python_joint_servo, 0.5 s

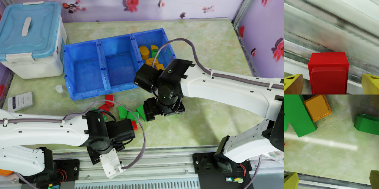R joints 54 85 64 -66 3 42, 158 -98 99, 6 1 -100, 22 -97 0, 73. L joints -75 84 42 -49 0 79, 54 103 13, -1 2 -100, -44 90 2, 62. Camera -106 -15 707, 50 -2 -87, -5 -100 0
right.servo_j([0.944, 1.491, 1.115, -1.147, 0.047, 0.725])
right.gripper.move(0.073)
left.servo_j([-1.311, 1.464, 0.734, -0.860, -0.004, 1.381])
left.gripper.move(0.062)

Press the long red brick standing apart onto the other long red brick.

left.servo_j([-1.305, 1.464, 0.734, -0.852, 0.000, 1.392])
left.gripper.move(0.000)
